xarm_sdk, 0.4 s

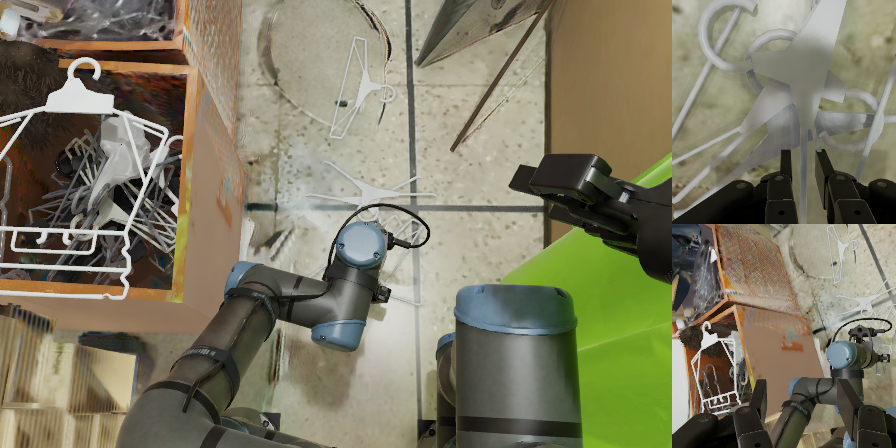R 255 -155 741, 46 48 -75, -22 -75 -62, 50. L 299 -4 26, -6 2 -100, -30 -95 1, 19. Camera 74 0 1211, 30 3 -95, 5 -100 -2
right.set_servo_cartesian([254.8, -155.4, 741.0, -140.2, -13.7, -27.5])
right.set_gripper_position(490)
left.set_servo_cartesian([299.1, -4.0, 26.2, 179.7, 3.8, -17.5])
left.set_gripper_position(180)

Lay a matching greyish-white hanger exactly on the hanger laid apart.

right.set_servo_cartesian([254.7, -155.6, 741.0, -140.3, -13.7, -27.4])
right.set_gripper_position(488)
left.set_servo_cartesian([299.1, -4.0, 24.6, 179.7, 3.9, -17.5])
left.set_gripper_position(1)
